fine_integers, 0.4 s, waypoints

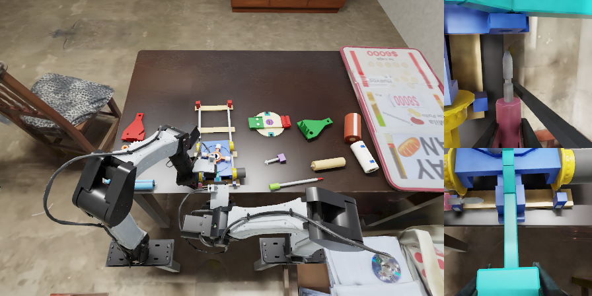R 144 -8 80, 68 0 -73, 4 -100 3, 30. L 214 75 66, -24 -27 -93, -97 -3 26, 15. Camera -98 -2 843, 51 -2 -86, -2 -100 2
14351,-798,7956,29090,703,11455,2976,21368,7504,6563,20216,-18929,120,1518

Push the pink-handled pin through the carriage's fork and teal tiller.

14821,-369,8852,29159,519,12140,0,21391,7491,6559,20215,-18929,124,0
